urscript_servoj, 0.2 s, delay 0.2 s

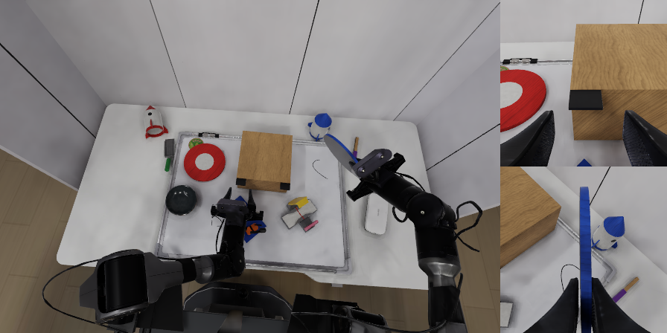R joints -5 73 -63 34 44 -72, 361 -266 268, 70 32 -64, 62 -71 32, 7. L joints -69 111 -52 -85 -62 37, 308 20 117, 94 -2 -35, -2 -100 1, 51. Camera 63 -20 876, 40 2 -92, 9 -100 1
servoj([-0.0861, 1.2818, -1.0936, 0.5881, 0.7644, -1.2612]) # right
rq_move(237) # right
servoj([-1.2069, 1.9297, -0.9007, -1.4802, -1.0822, 0.6503]) # left
rq_move(126) # left

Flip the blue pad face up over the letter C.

servoj([-0.0785, 1.2622, -0.9612, 0.3572, 0.3964, -1.7693]) # right
rq_move(255) # right
rq_move(128) # left
